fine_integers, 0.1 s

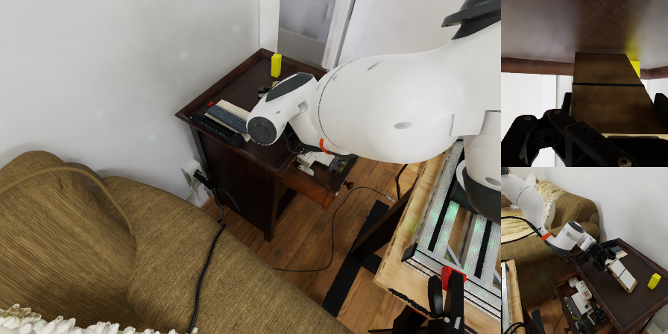R 580 -40 72, 36 -84 -40, 92 39 0, 81. Camera 235 540 587, 38 -43 -82, -78 -63 -4
58004,-4025,7173,11359,17168,-7393,8051

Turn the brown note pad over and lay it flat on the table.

55825,-2595,3617,13641,19499,-6114,3955
